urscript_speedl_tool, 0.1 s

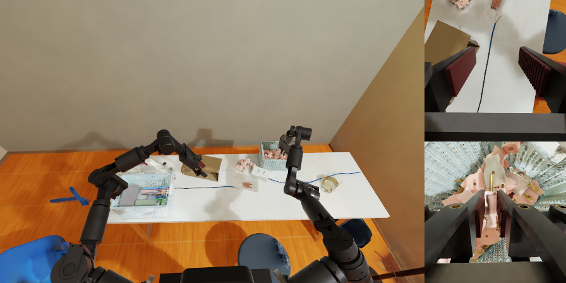R 509 1079 856, 20 93 30, 67 10 -74, 14. L -44 924 604, 46 88 8, 21 -2 -98, 56. Camera 1198, 0 75 67, 100 0 0

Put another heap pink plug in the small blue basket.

speedl(in_tool([0.005, 0.001, -0.003, 0.00, 0.00, 0.00]), a=5) # right
rq_move(227) # right
speedl(in_tool([0.000, 0.000, 0.000, 0.00, 0.00, 0.00]), a=5) # left
rq_move(81) # left
